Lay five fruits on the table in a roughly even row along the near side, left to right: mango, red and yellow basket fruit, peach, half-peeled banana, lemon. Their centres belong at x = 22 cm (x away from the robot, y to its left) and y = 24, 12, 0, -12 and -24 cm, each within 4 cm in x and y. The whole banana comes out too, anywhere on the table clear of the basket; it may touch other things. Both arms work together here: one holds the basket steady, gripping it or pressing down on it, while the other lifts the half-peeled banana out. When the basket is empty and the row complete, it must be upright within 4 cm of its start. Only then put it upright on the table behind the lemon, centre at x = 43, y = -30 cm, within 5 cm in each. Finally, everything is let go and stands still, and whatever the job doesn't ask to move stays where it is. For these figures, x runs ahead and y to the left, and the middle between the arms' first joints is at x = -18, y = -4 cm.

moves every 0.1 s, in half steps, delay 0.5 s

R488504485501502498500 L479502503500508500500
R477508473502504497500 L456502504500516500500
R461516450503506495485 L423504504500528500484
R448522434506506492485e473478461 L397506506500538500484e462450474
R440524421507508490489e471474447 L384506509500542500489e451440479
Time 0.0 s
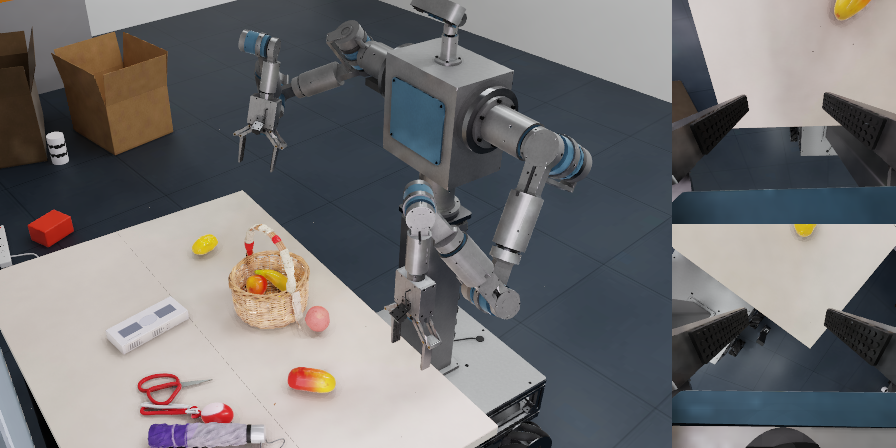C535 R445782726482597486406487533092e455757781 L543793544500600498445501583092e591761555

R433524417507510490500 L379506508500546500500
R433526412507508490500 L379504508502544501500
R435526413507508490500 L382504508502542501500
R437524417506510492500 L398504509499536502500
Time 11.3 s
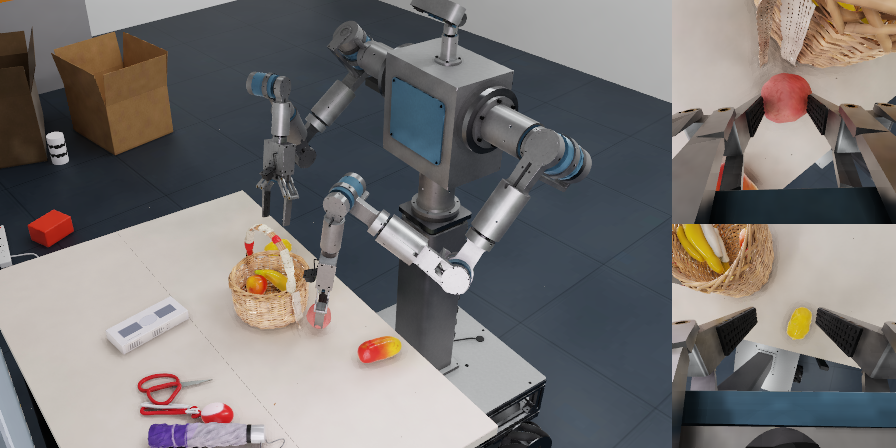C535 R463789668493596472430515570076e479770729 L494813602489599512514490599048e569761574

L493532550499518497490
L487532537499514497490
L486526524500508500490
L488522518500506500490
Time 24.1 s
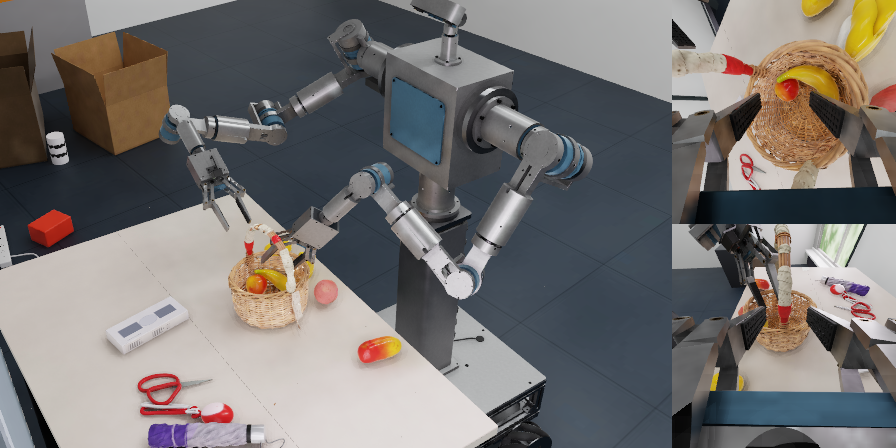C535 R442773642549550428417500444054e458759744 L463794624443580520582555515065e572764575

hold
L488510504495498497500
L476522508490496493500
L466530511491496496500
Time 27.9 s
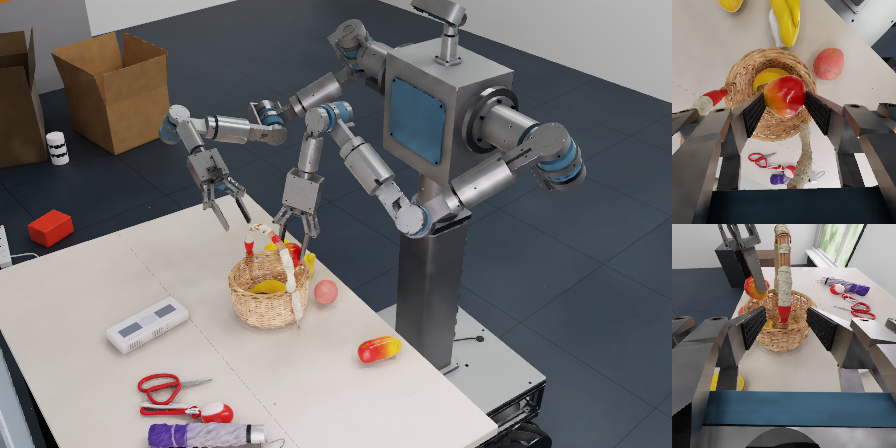C535 R442773642549550428417500444054e458759744 L477781623481598495593516467051e547735588

L557596454524508511490
L546588461521508509490
L539578466517506507490
L529558474511506505490
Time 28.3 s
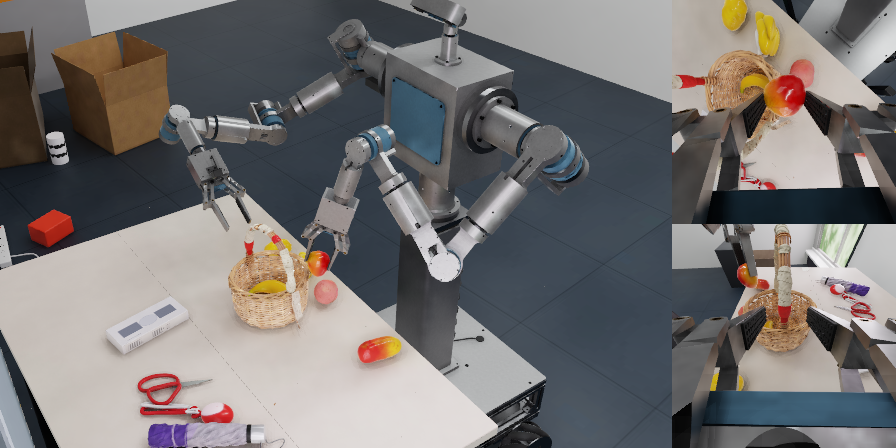C535 R442773642549550428417500444054e458759744 L496787613472593524592533480051e570754568

L522544481508504503490
L516534487506502502490
L513528487505502503490
L508514496503502502516
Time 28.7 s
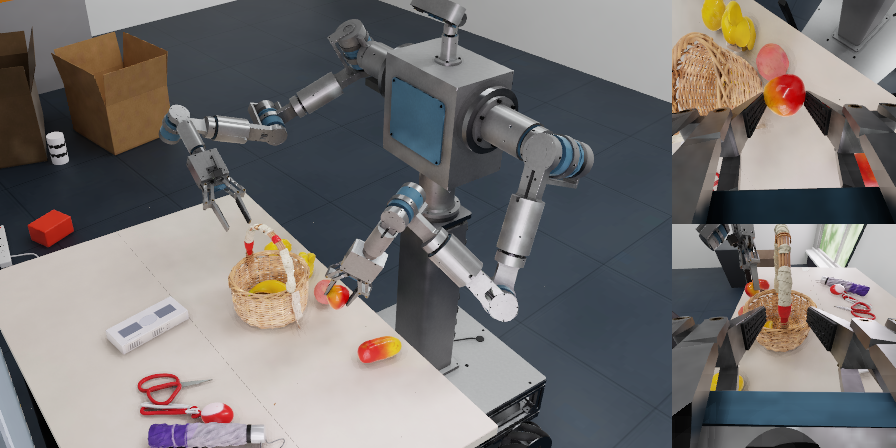C535 R442773642549550428417500444054e458759744 L505803605467587537588543480051e595769561

L503504499500500500516
L500500500500500500515
L500500500500500500505
hold
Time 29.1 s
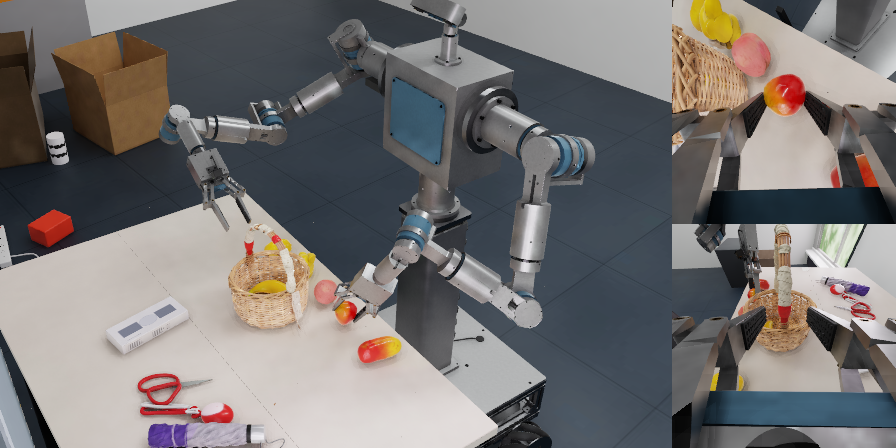C535 R442773642549550428417500444054e458759744 L509812601465583544586547479051e607773561

hold
hold
hold
hold
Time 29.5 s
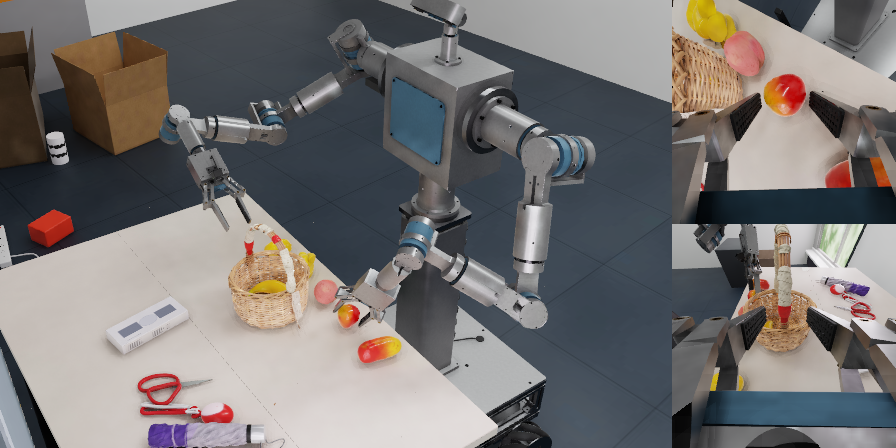C535 R442773642549550428417500444054e458759744 L510813601466583544586547479065e609773560

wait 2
L506484492502498494500
L513466484502494489500
L513442480504490483478
L515430481507484478478
L492426497510472478485
L474428517514462476500
L456440538517452478500
L444452552517446478500
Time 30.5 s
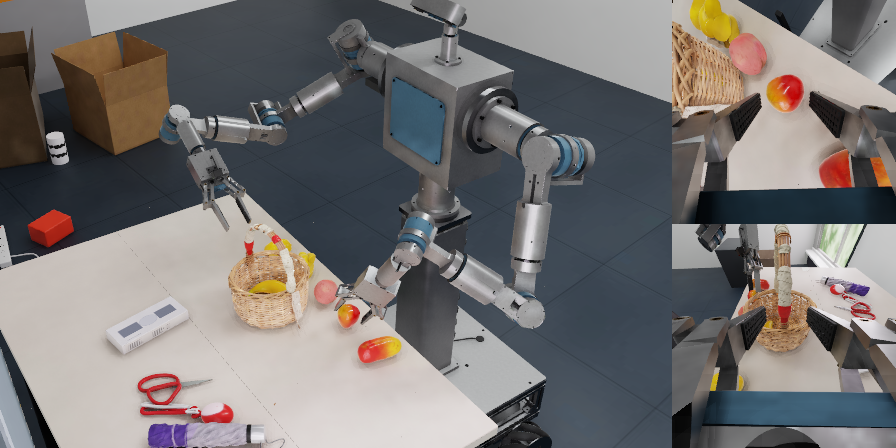C535 R442773642549550428417500444054e458759744 L512808599469584544589542483062e606771559

L441462559519444479500
L442466562519444482500
L442472565519444482500
L442474565521444483500
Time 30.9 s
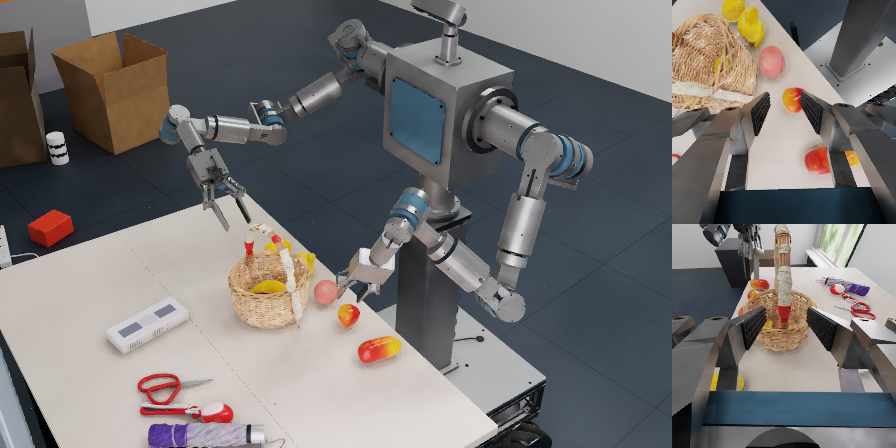C535 R442773642549550428417500444054e458759744 L508791601472585545596523516042e592765559

L444478566523444484500
L444482566524444485500
L438492560524444485500e476504547
L433502554526444483500e479498534
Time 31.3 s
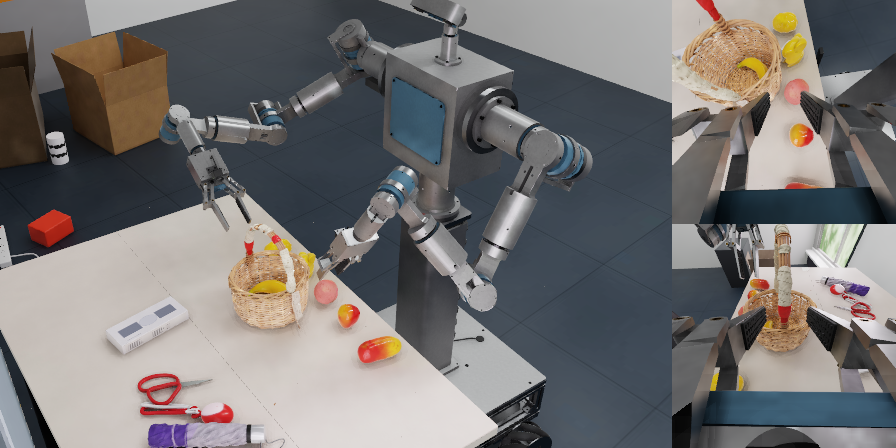C535 R442773642549550428417500444054e458759744 L497786612467583545585505553042e581765567

L431522531512450482500
L432536512501456481500
L443548498494466484500e471472497
L458556491490474486500e478470476
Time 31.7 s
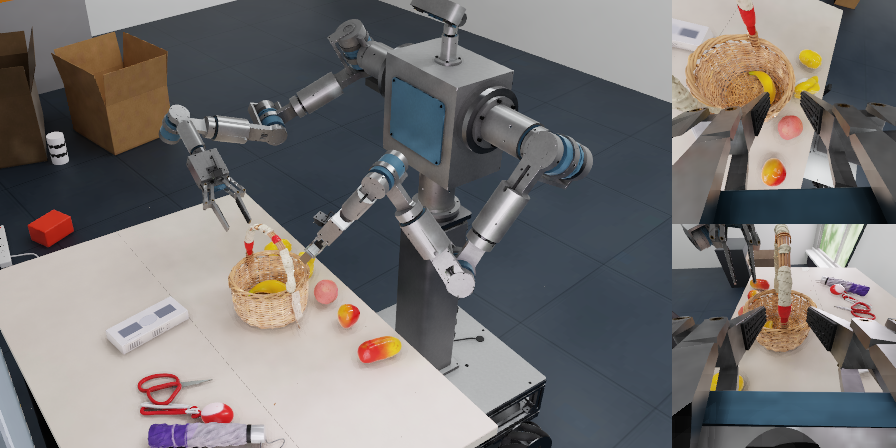C535 R442773642549550428417500444054e458759744 L483781628457580543549481585042e572767582

L473550487489484491500
L481534492492490494500
L491516496495494497500e493488488
L497504501e497490483
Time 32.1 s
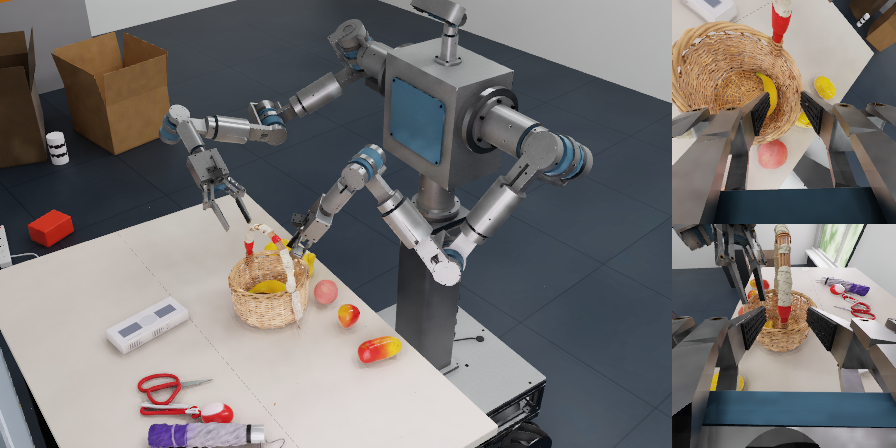C535 R442773642549550428417500444054e458759744 L471788631455583533517472595042e567765588

hold
hold
hold
L491516503501498503500
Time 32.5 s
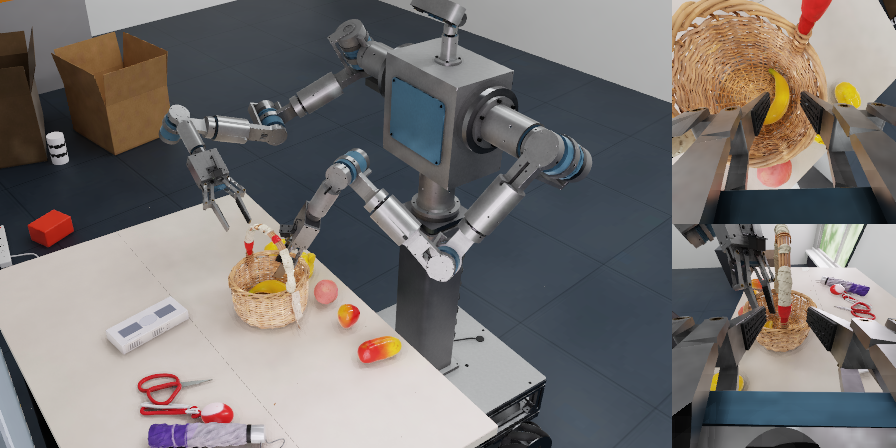C535 R442773642549550428417500444054e458759744 L466797629458588522504478597042e564761586

L479532506499494504500
L473544508501494503500
L470548509501494503500e502502497
L475542505503496499500e498494492
L482534502
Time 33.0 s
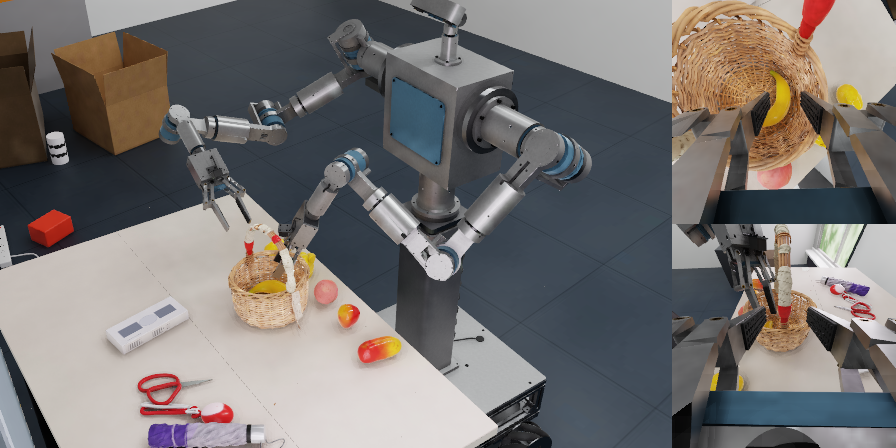C535 R442773642549550428417500444054e458759744 L464797630457587522504478597042e563760585

L483530503502498497500
L485532504501498496500
L488528504499500494500
L491526503e488484497
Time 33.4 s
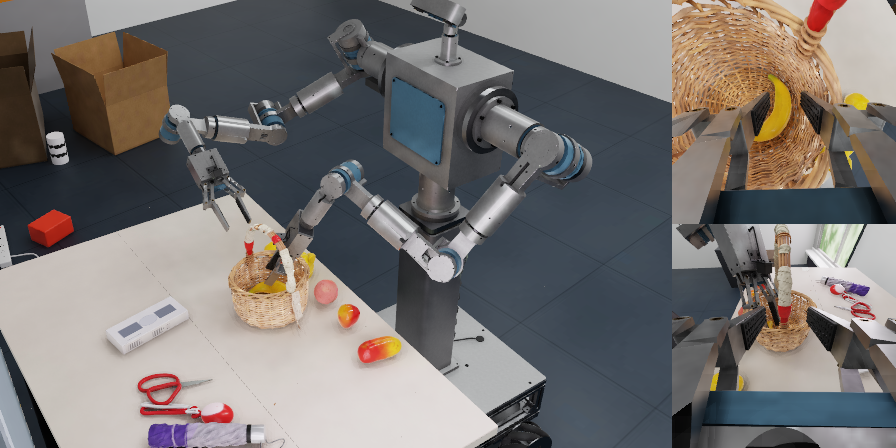C535 R442773642549550428417500444054e458759744 L459807631455587520500477597042e564762586

L494514501499500497460e493488493
L498504499501500498460
L500498500500500500471
L500500500500500500476
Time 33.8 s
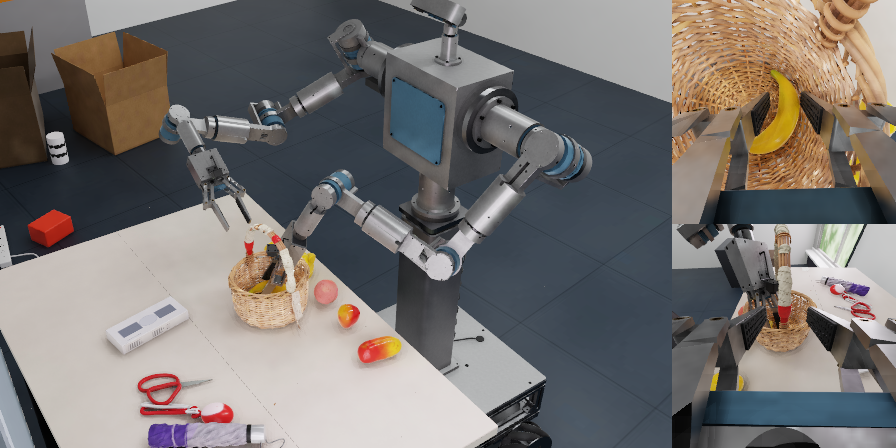C535 R442773642549550428417500444054e458759744 L457814631457588520498477597042e563761587

L500500500500500500476
L500500500500500500476
hold
hold
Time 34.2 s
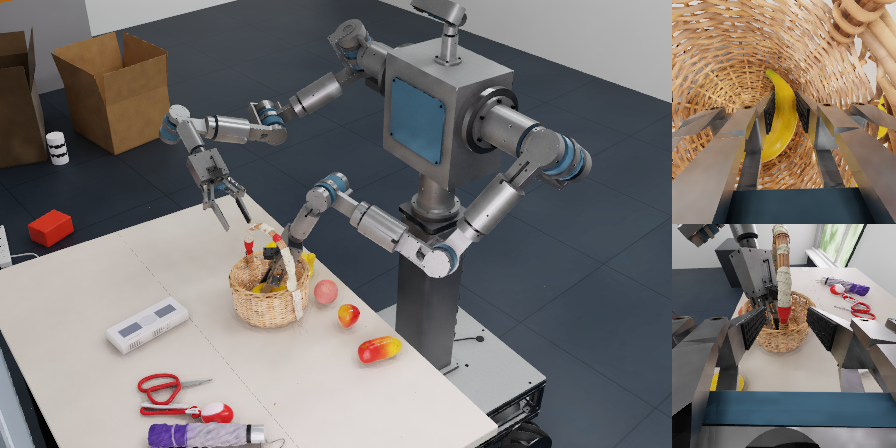C535 R442773642549550428417500444054e458759744 L455816631459589520498477597025e562759586

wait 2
L504488498494504501490
L506476494486508503490
L510464492479514503490
L513456492474516502490
L518438498466526494490
L522422503458534487490
L532412507468528479490
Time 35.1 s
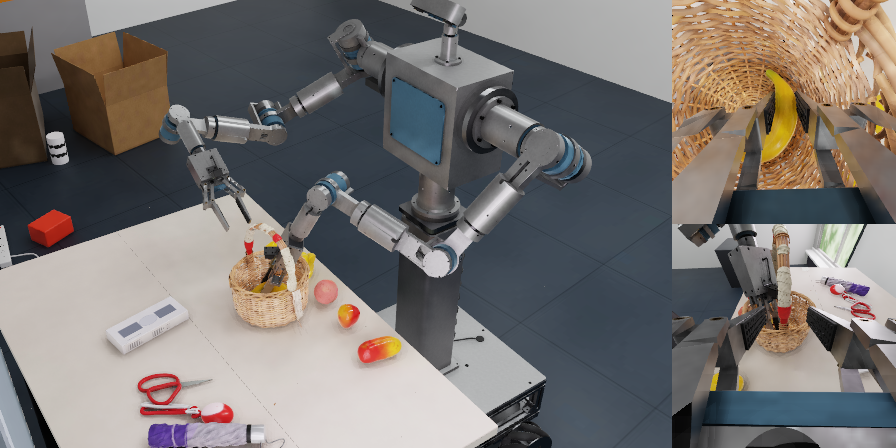C535 R442773642549550428417500444054e458759744 L456815631459589518499480598025e561758586

L541412503478520476490
L565424486498508482490
L587440471512500489490
L598466447522494493490
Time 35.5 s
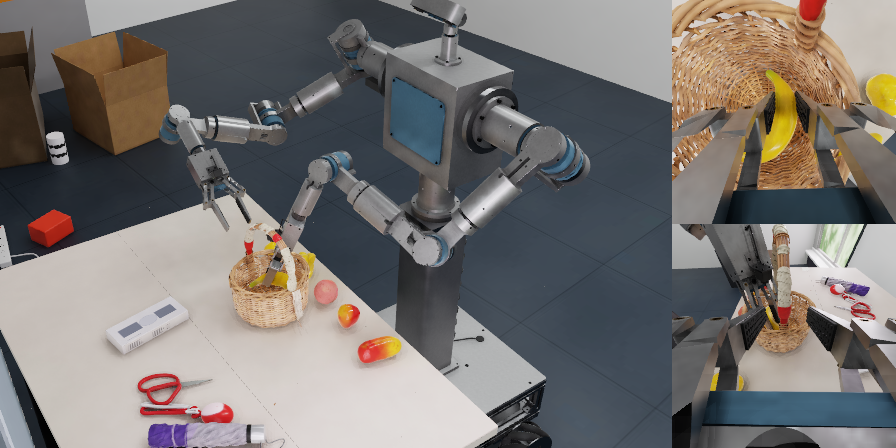C535 R442773642549550428417500444054e458759744 L460801630464593502519505598025e553747588

L597480437527490499490
L588500422525486502490e579562404
L579514414519484503490e590560409
L553538403514482504490
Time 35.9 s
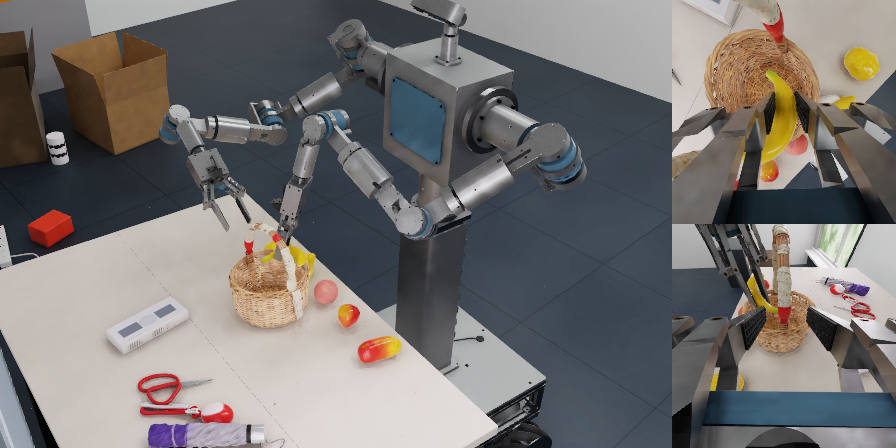C535 R442773642549550428417500444054e458759744 L471786629476597499529508596025e547736589

L528554401512482508490
L507564399509482508490
L493570399507484507490
L485570403507486507490
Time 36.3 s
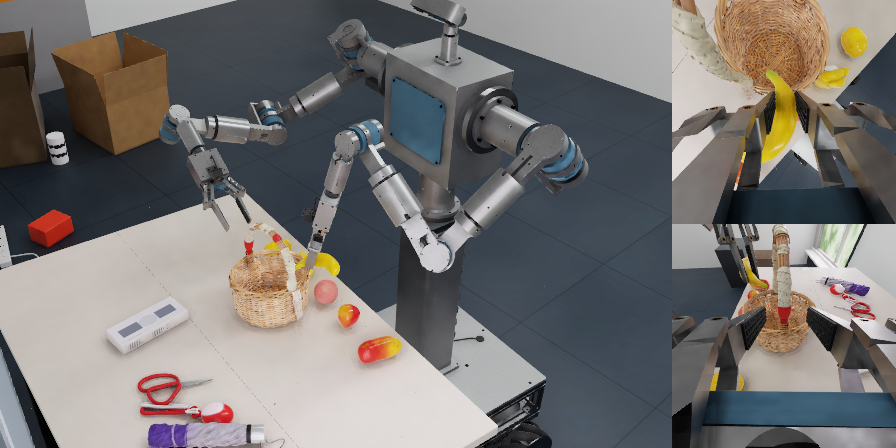C535 R442773642549550428417500444054e458759744 L492783612475596515519489598025e563749571

L482570404507486507490
L483564414506488506490
L486558423504488505490
L488544442504492505490
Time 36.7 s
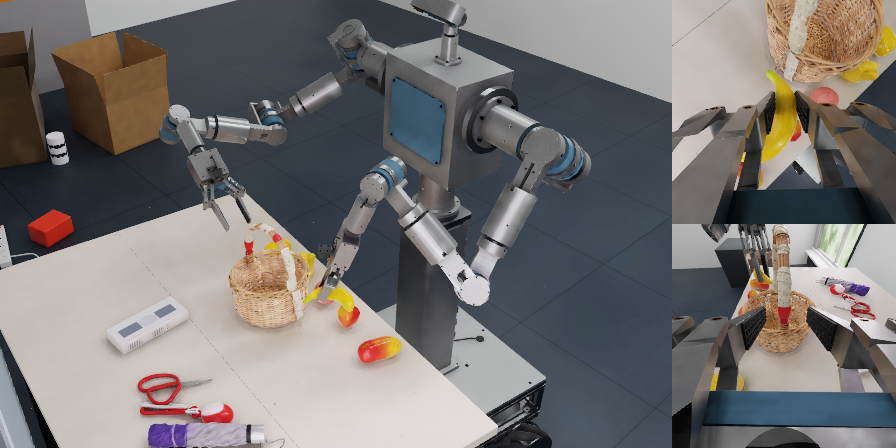C535 R442773642549550428417500444054e458759744 L494794595468593519510483598025e579759560

L491536453505494503490
L493526464503494502490
L493520471
L496512485500498500519
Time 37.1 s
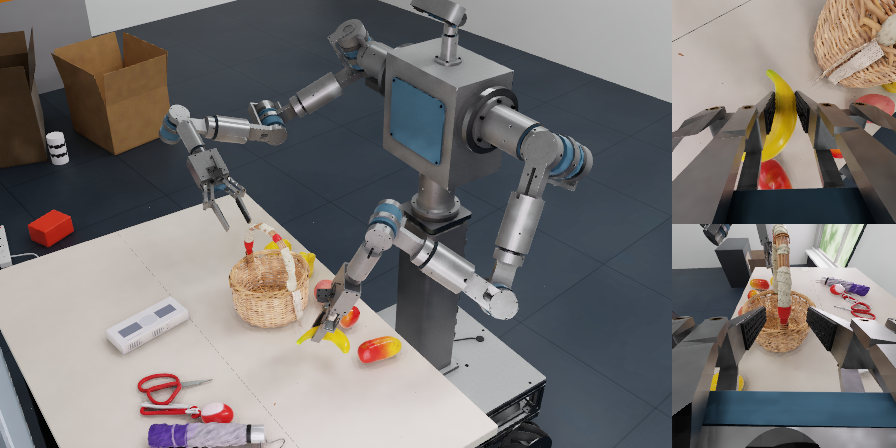C535 R442773642549550428417500444054e458759744 L490809575461590520501479598025e593764556

L501504496500500500519
L500500500500500500517
L500500500500500500505
hold
